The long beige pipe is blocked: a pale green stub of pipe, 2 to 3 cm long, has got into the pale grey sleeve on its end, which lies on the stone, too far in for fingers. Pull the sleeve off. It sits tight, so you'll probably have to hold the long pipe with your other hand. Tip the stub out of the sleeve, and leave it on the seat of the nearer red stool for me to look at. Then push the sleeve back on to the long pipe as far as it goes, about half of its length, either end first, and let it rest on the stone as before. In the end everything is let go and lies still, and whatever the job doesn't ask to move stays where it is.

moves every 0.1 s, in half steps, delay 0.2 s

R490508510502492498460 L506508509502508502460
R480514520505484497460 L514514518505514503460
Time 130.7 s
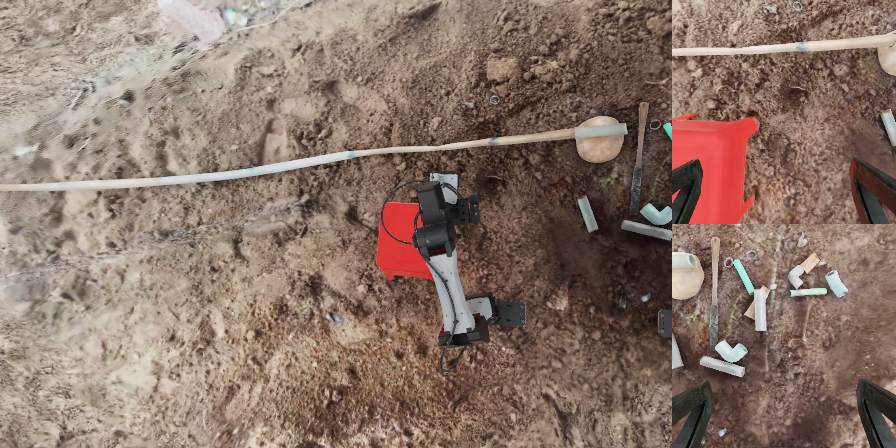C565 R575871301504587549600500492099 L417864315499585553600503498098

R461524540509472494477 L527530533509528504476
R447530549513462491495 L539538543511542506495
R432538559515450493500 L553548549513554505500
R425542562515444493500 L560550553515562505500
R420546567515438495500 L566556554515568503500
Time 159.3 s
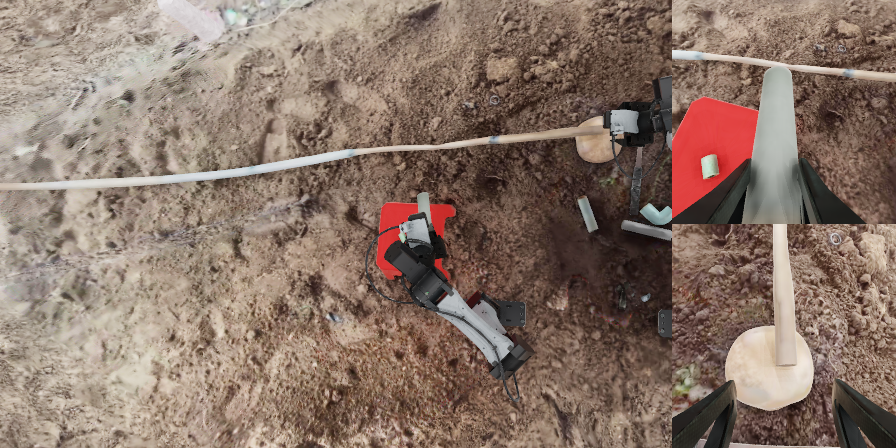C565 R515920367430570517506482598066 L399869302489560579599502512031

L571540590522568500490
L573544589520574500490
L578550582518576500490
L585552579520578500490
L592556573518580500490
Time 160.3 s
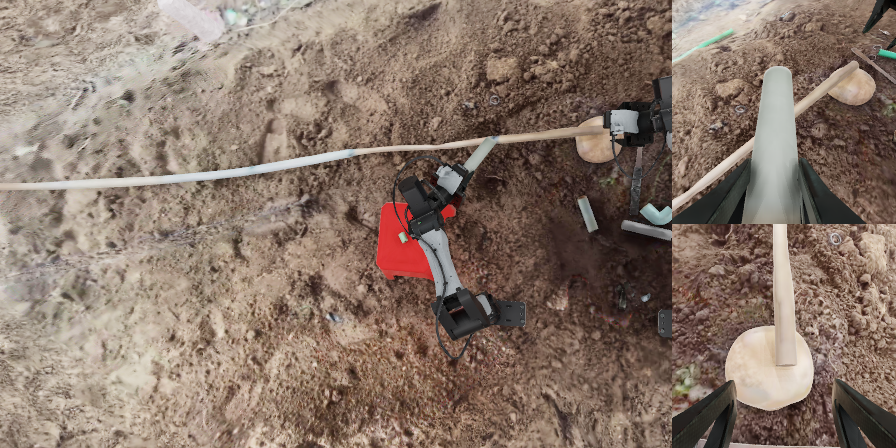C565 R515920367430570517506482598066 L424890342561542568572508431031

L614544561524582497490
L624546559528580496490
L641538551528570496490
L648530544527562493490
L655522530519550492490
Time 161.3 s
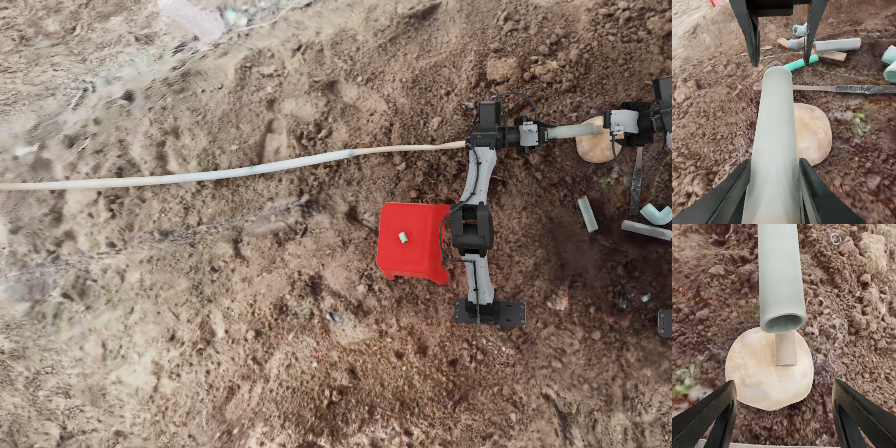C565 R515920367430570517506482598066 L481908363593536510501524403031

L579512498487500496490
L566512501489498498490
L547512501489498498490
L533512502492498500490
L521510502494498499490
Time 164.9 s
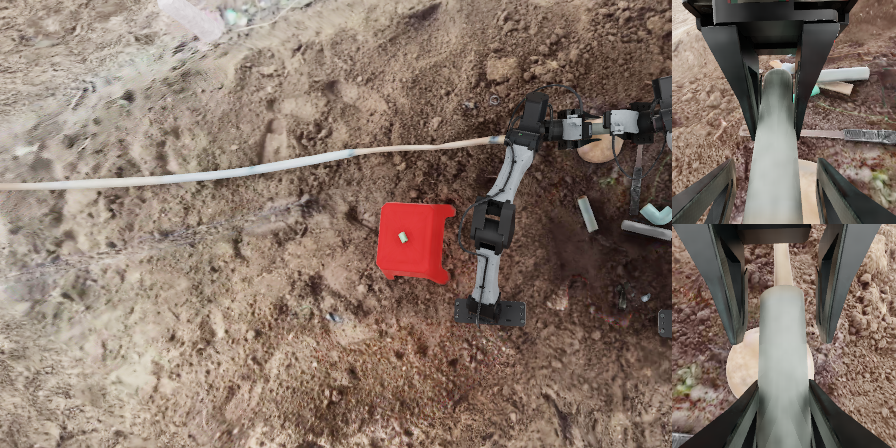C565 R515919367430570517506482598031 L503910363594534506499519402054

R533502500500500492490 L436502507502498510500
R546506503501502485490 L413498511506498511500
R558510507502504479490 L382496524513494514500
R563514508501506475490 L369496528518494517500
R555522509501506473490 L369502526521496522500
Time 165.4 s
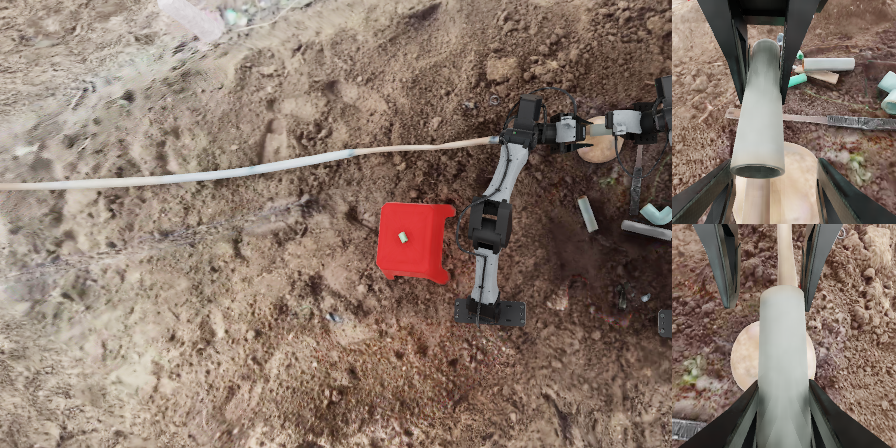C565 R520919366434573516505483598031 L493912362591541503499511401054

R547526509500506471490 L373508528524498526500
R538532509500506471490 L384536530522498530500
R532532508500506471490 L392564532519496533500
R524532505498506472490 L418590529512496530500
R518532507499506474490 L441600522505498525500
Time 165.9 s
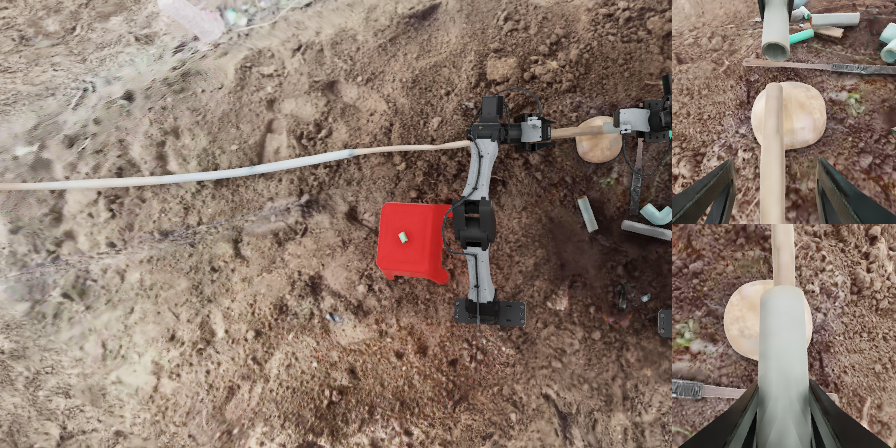C565 R528921367447583518505481598031 L471914366585552510501518402054

R509528504498506478490 L462588516502498518500
R503524504498506482490 L472574514502498512500
R503518504499506486490 L476552511502498508500
R503514504500504488490 L476544503499498506500
R503510504498504492490 L478536500499498506500
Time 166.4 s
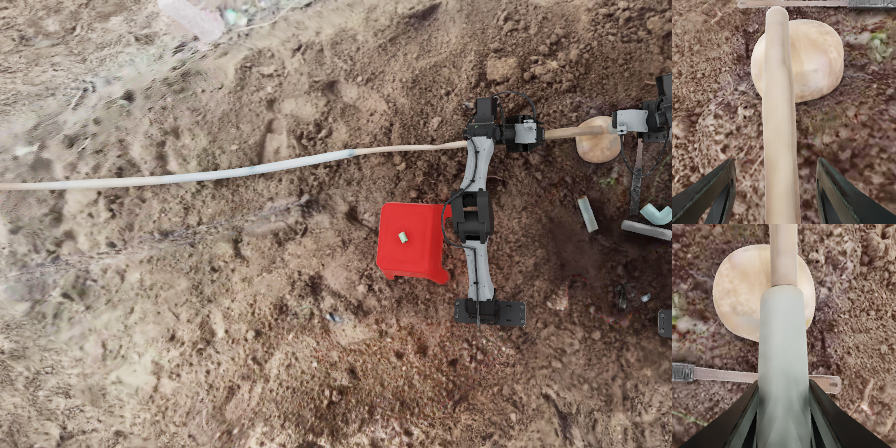C565 R530925368458589519504481598031 L467928370580559512499520402054

R501508504499504494490 L478528500
R500508500 L479524498
R500506498 L479524498
R500506498 L479524496
R500504498 L479522498
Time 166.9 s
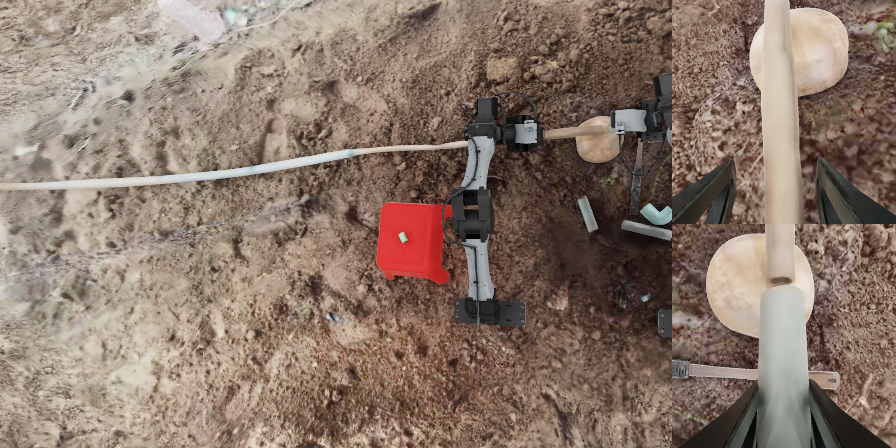C565 R531925369462590520505481598031 L467930370580559512499521402054

R500504498 L479522498
R500504498 L481520496
R500504498 L485516495
R500504498 L493510495
R500504498 L499504496
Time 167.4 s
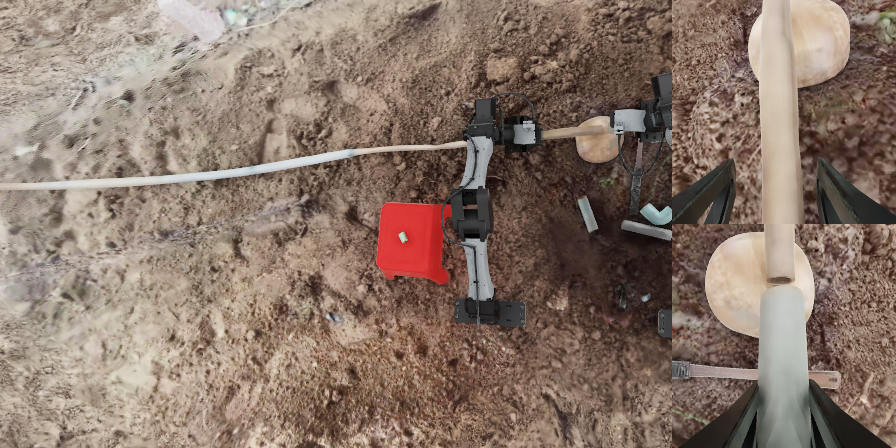C565 R531926369462590520506481598031 L464932370578561513500521402054

R500504498
hold
R500504498
R500504498
R500504498 L502498500500500500460
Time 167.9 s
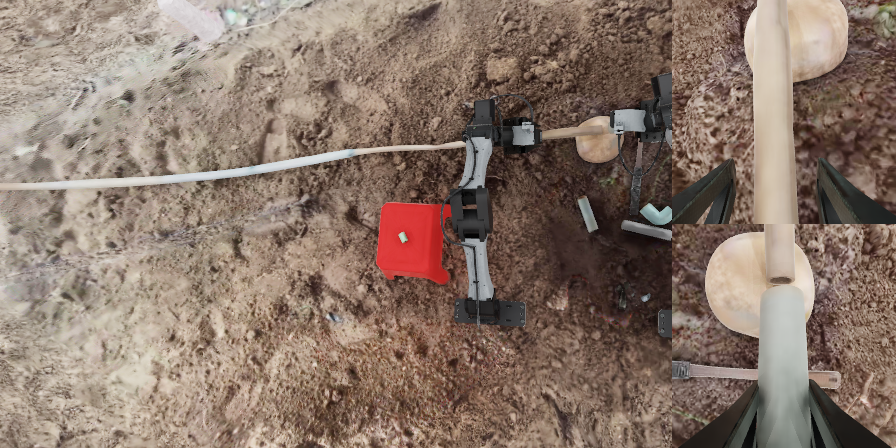C565 R531926369462590520506481598031 L464933370578561512500520402054

L502498500500500500460
L500498500500500500466
L500498500500500500477
L502498500500500500477
L500498500500500500477
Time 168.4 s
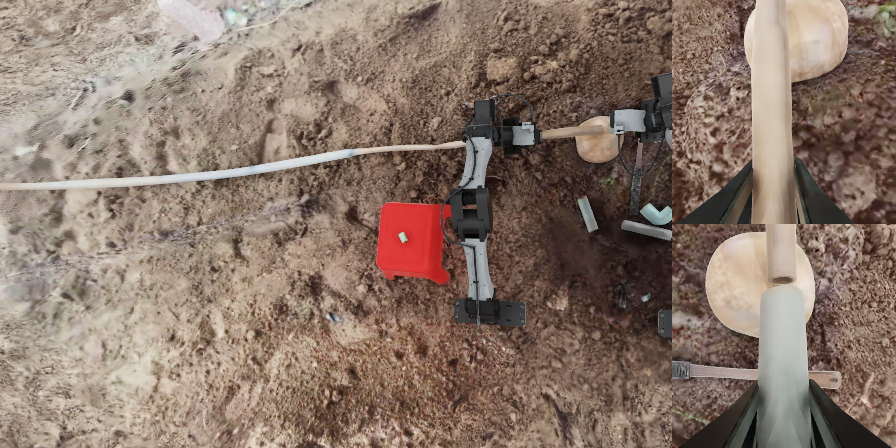C565 R531926368462591520506481598031 L464933370578561512500520402024

L501486496
L500474492
L500468488
L499460486
L500460490
L499460494
L500460498
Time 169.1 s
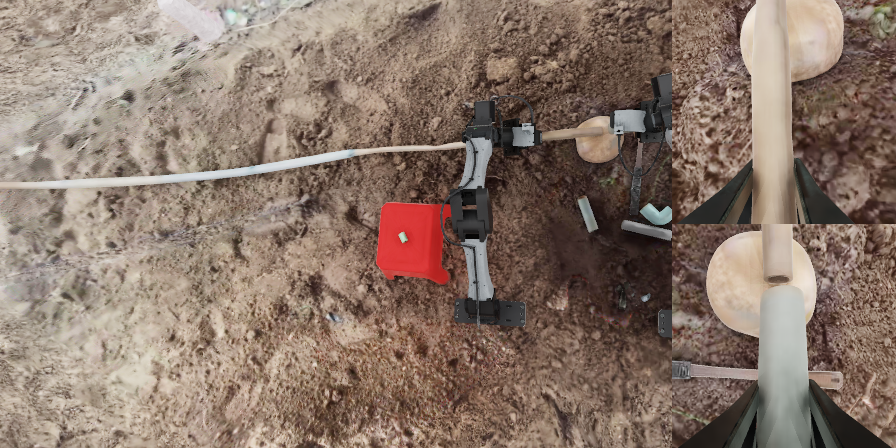C565 R531926368462591519506481598031 L464933368578561511499519402024

L500460498
L500460498
L500460500
L501460504506498499490
L500462508508498498490
L502470508506500499490
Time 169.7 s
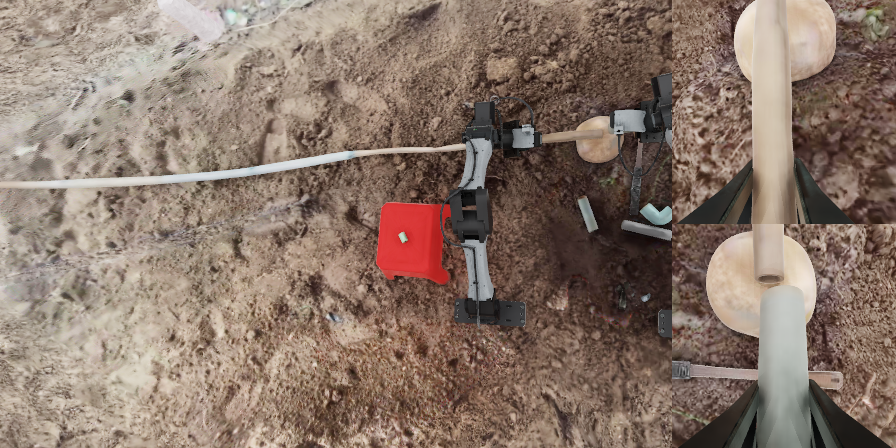C565 R531926368462591519506481598031 L464932367578562510499518402024

L501482504
L501494506
L502494508
L502494508
L502494508
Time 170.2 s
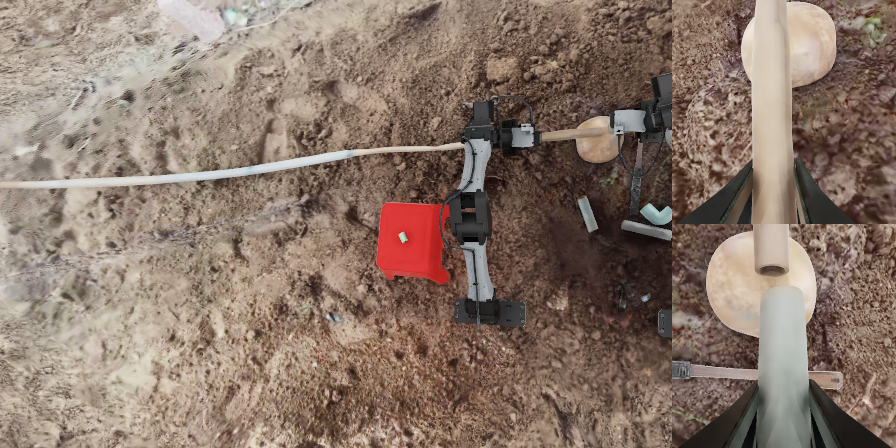C565 R531926368462591519506481598031 L464929367578562512499519402024

L501496506
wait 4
L502504500
L502504498
L502504498
L502504498
L502504498
L502504498
R483492497 L502504498
R466484495 L502504498
R465488497 L502504498
R472492502 L502504498
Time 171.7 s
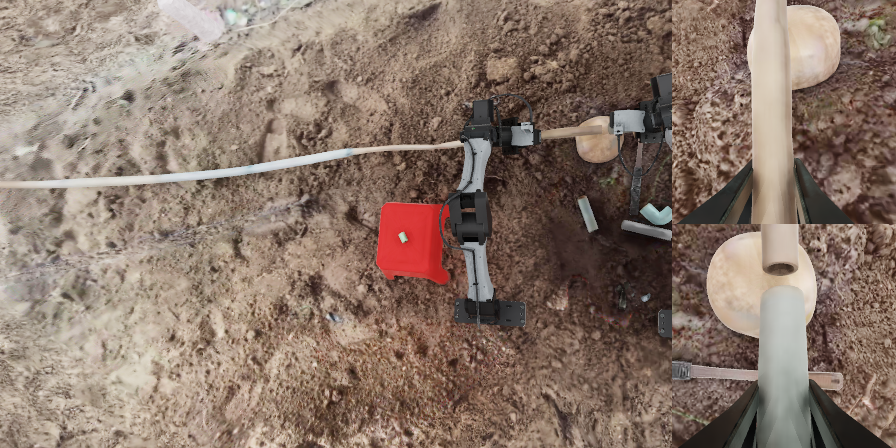C565 R529926368462591519504481598031 L464928368578562513500521402024

R487492505 L502504498
R489492506 L504504497
R491492506 L504504497
R491492506 L504504497
R491492506 L504504497
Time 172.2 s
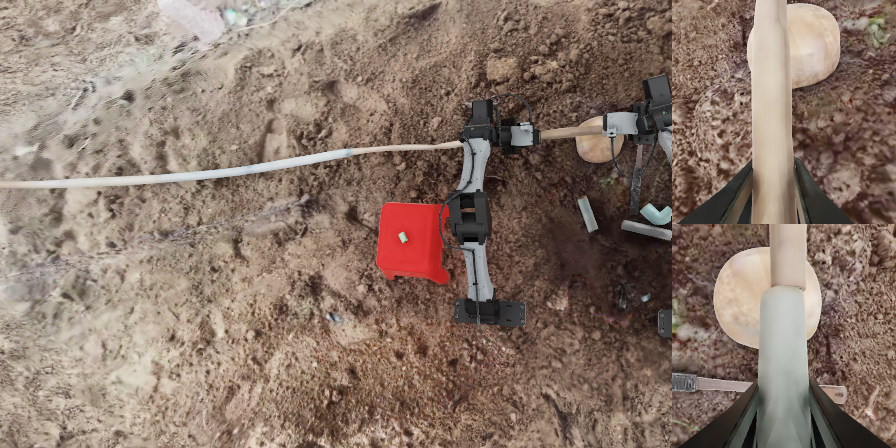C565 R527926367462591518504482598031 L463928368578562513500521402024

R491492506 L504504497
R491492506 L502504498
R493492505 L502504498
R495492505 L502502498
R497492505 L504502497
R497492505 L504502499
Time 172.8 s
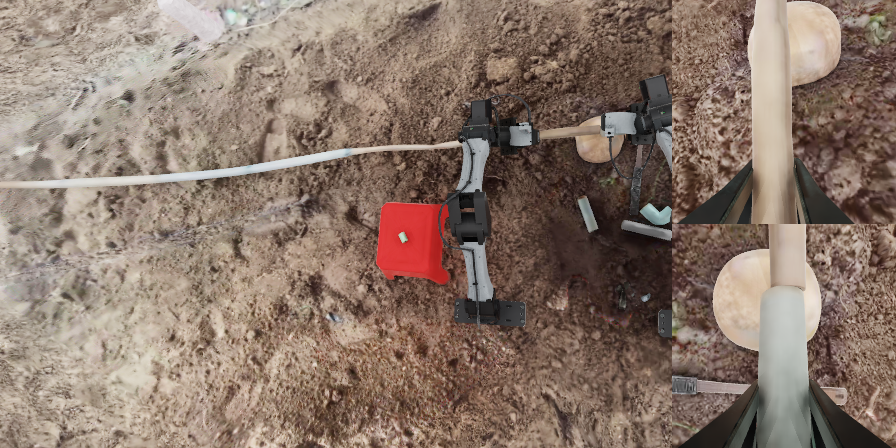C565 R526926367463591518505482598031 L462928368578562513500521402024

R498492502 L504502497
R498494502 L504502497
R498494502 L504500497
R498494500 L504502497
R498494500 L504500499
R498496500 L504502497
R498496500
R498496500 L504500497
R498496500 L504502497
R498496500
R498496500
R498496500
R498496500
R500496500
R500496500
R492504502
R487510505
R485518505502498508490
R481526508501496514490
R480536502497492527490
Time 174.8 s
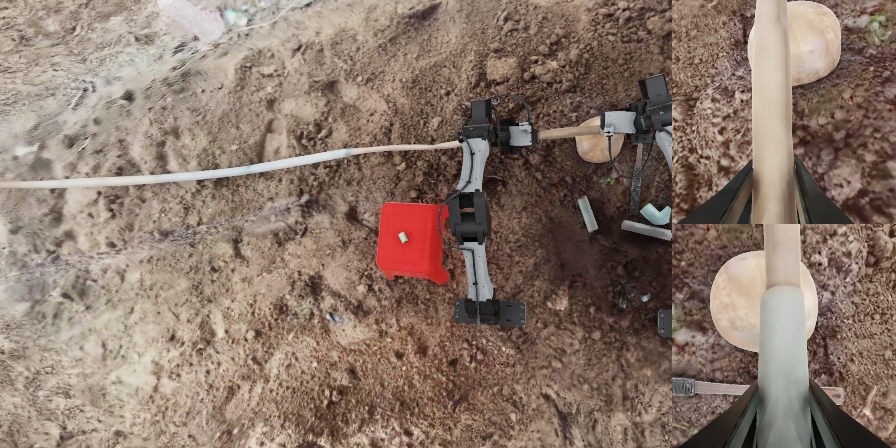C565 R526926369463591520506480598031 L462928369578561514500521402024

R478544494493492536490 L503498495
R479544488493492534490 L505498495
R473540485491492535490 L505496497
R468534482491490535490 L505494497
R467530480489492527490 L505492497
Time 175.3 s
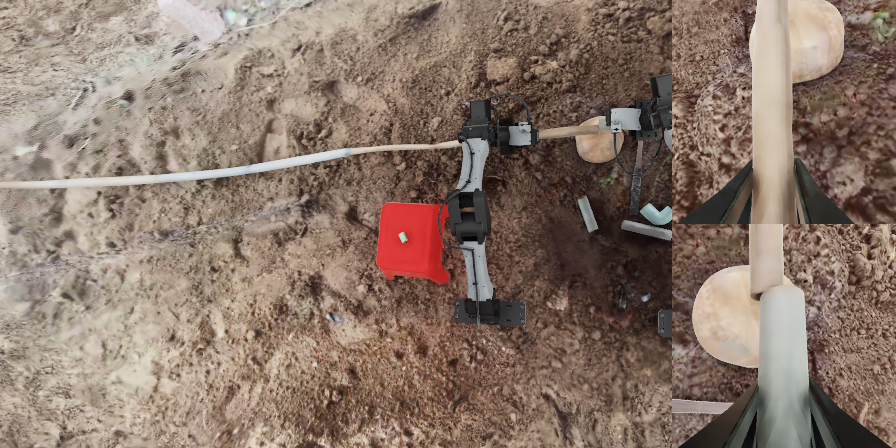C565 R525929372448582523506477597031 L462929369577562514501521402024

R461522479489492525490 L505492497
R457516478491492524490 L505494497
R457514478490492522490 L506494499
R457512478491494518490 L506494499
R459512478491494516490 L506494499
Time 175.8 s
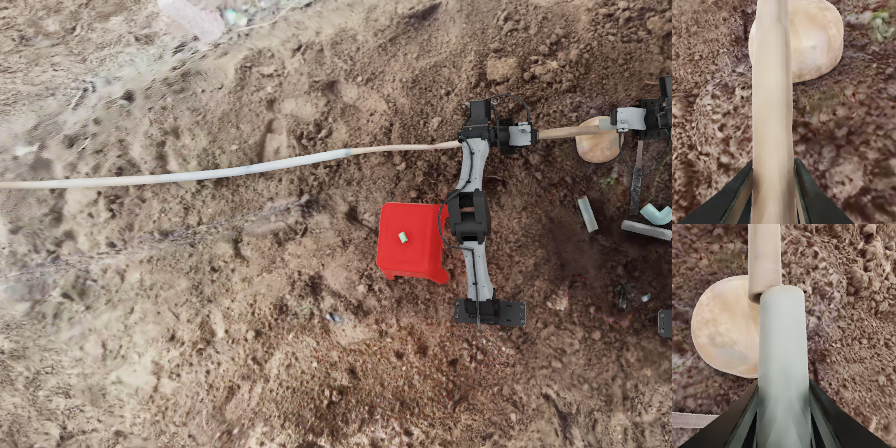C565 R524930373439576522507477597031 L462929369577562514501520402024

R459510478491494514490 L506494499
R460510475490494512490 L506492499
R461510477490494512490 L506494499
R463508479490494512490 L508492498
R463508479492494510490 L508492500
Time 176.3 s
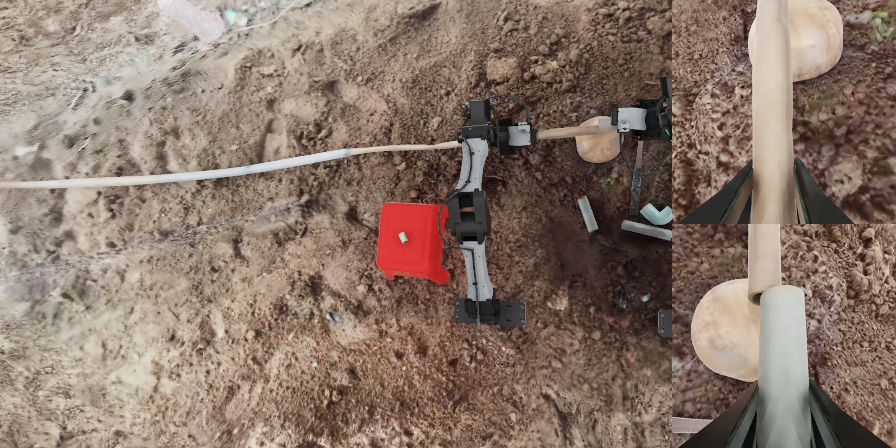C565 R524931372438575522507478597031 L461929369577562513501520402024

R463508479492494510490 L508492500
R463508479492494510490 L508492500
R463508479492494510490 L508492500
R463508479492494510490 L508492500
R463508479492494510490 L508492500
R463508479492494510490 L508494500
R463508479492494510490 L508494500
R463508479492494510490 L508494500
R500500500500500500490 L508492500
L508494500
L508494500
L508494500
R507494496495500493490 L506494499
R517490494489500486490 L506494499
R520480488493502473490 L506494501
R520478486499504464490 L502494502
R513478483499506455490 L496496503
R510474480500508451490 L496494503
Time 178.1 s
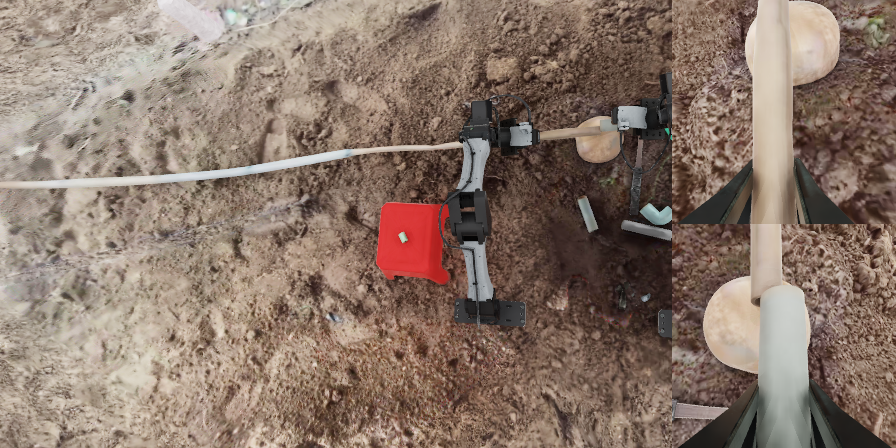C565 R525928371443580518506483598031 L463929368578562512501518402024

R505476483502508457490 L497492505
R499480486502506467490 L497492507
R499486486499504476490 L497492507
R493494487499504484490 L497492507
R490498490500502488490 L497492507
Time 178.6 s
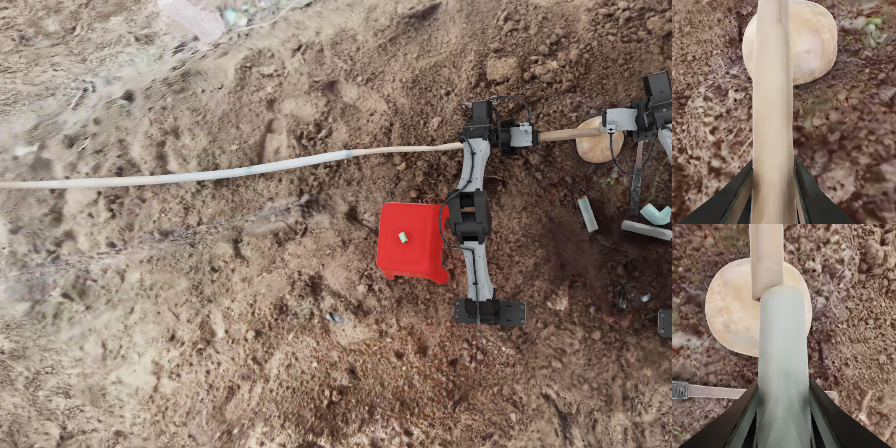C565 R525925369461590520506481598031 L463930367578562512501517402024

R487502488498500490490 L497492507
R489502488498500492490 L497492505
R489502488498500492490 L499492504
R489502488499500494490 L499492504
R489502488499498494490 L499492504
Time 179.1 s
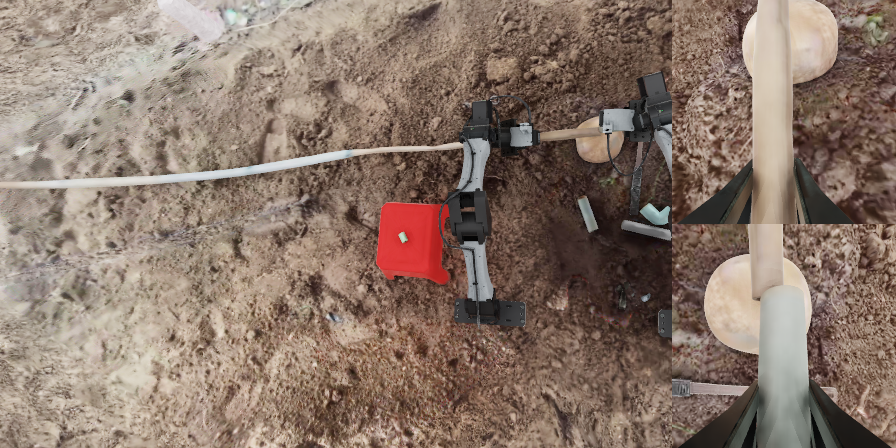C565 R525925369464591520506481598031 L463930368577562512501518402024

R489502488497498495490 L498492502
R491502485497498495490 L498492502
R491502487497498495490 L500492502
R491502487 L500492502
R491502487 L500492502
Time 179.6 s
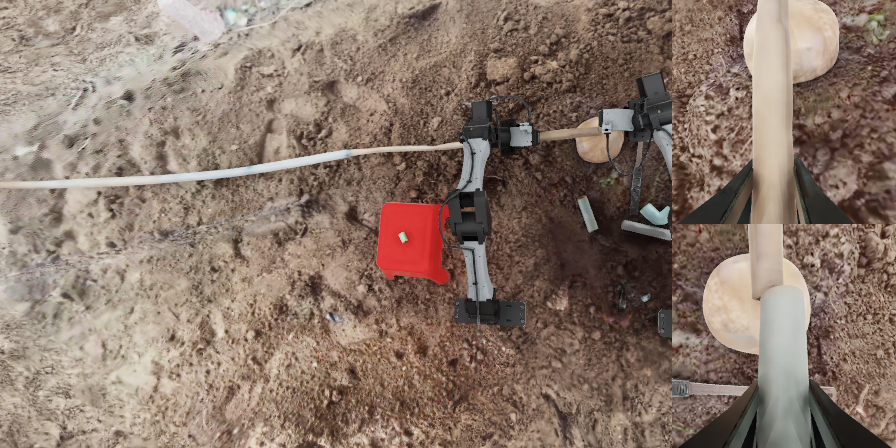C565 R525924370464591521506480598031 L462930368577562512501518402024

R491502487 L500492502
R491502487 L500492502
R491502487 L500494502
R491502487 L500494502
R510502488498498500490 L500494502
R524502489498496502490 L500494502
R532504487497496505490 L500494502
R536504485497496505490 L500494502
R539504480 L500494502
R533502479 L500494502
R527502482498500492490 L500496502
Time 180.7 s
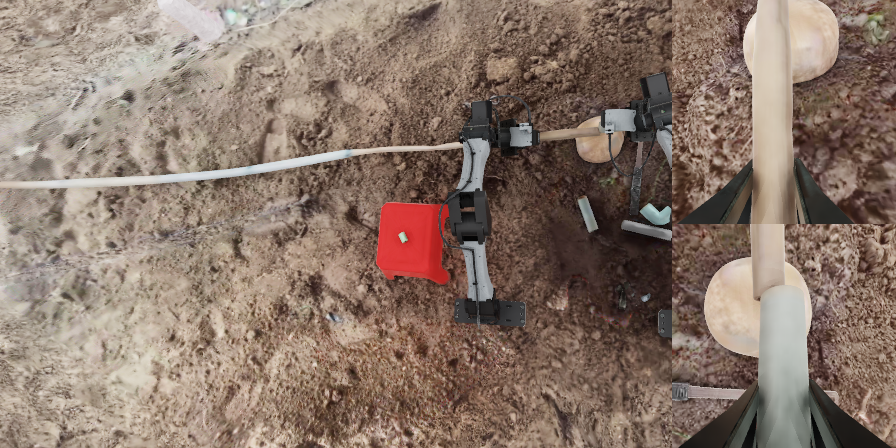C565 R525926369459589520506481598031 L462930368578562512500518402024

R523498491500502492490
R517498493500502490490 L498504500
R513498493500502490490 L498504500
R509500494500502490490 L498504500
R505500495500502492490 L498504500
R509500494498502492490 L498504500
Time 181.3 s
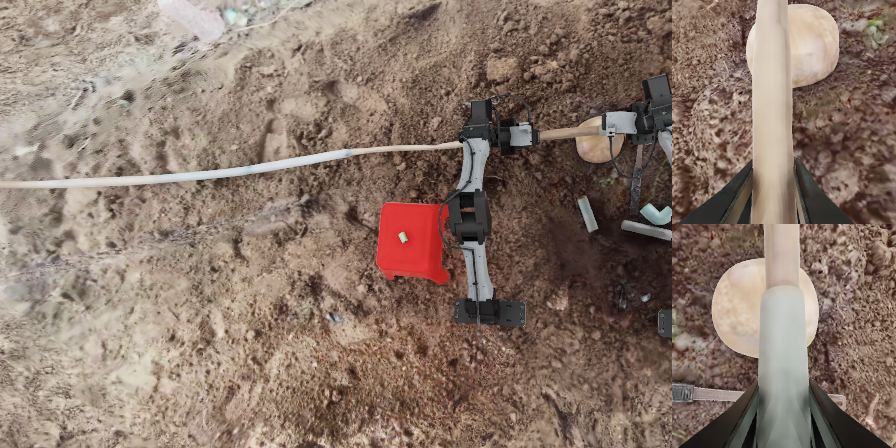C565 R524926368459589519505481598031 L463928368578561512500519402024

R509500494498502492490 L498504500
R509500494498502492490 L498504500
R509500494498502492490 L498504500
R509500494498502492490 L498504500
R509500494498502492490 L498504500
R509500494499502494490 L498504500
R509500496 L498504500
R509502496 L498504500
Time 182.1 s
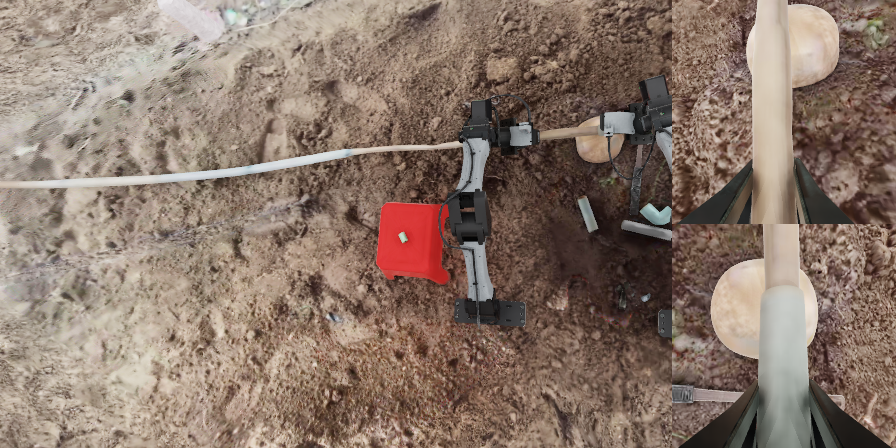C565 R524926368460590520505481598031 L463928368578561512500519402024

R509502496 L498504500
R509502496 L498504500
R509502496 L498504500
R509502496 L498504500
R507502496 L498504500
R508502498 L498504500
